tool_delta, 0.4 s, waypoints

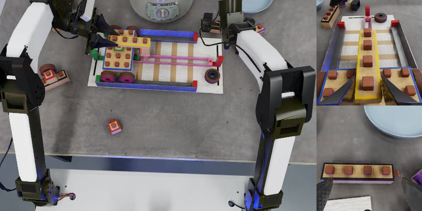R 225 716 573, 12 71 70, 99 0 -17, 87. L -143 674 479, 86 51 -6, -7 0 -100, 31. Camera 795, -1 94 35, 100 1 0

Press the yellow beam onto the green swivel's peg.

R500500500500500500501 L507502502499504498469
